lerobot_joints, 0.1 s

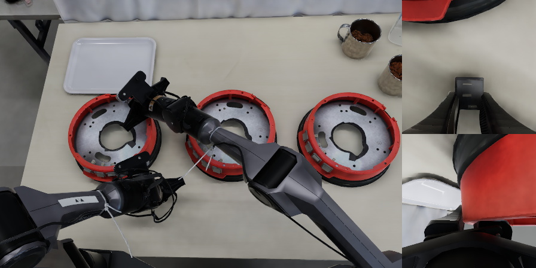R joints 51 153 -128 16 14 -19, 417 260 67, 45 69 -58, -84 55 0, 13. L joints -47 92 -27 26 31 -96, 176 185 30, 19 14 -97, 45 -89 -4, 19. Camera 0 1 853, 38 8 -92, 6 -100 -7
{"right_j1.pos": 51.3, "right_j2.pos": 153.4, "right_j3.pos": -128.3, "right_j4.pos": 16.3, "right_j5.pos": 14.2, "right_j6.pos": -18.8, "right_grip.pos": 13, "left_j1.pos": -47.1, "left_j2.pos": 91.8, "left_j3.pos": -27.3, "left_j4.pos": 26.4, "left_j5.pos": 30.8, "left_j6.pos": -95.6, "left_grip.pos": 19}

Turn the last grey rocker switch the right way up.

{"right_j1.pos": 51.4, "right_j2.pos": 154.3, "right_j3.pos": -128.1, "right_j4.pos": 15.7, "right_j5.pos": 15.8, "right_j6.pos": -18.4, "right_grip.pos": 0, "left_j1.pos": -49.3, "left_j2.pos": 92.0, "left_j3.pos": -28.6, "left_j4.pos": 26.4, "left_j5.pos": 28.6, "left_j6.pos": -86.1, "left_grip.pos": 12}
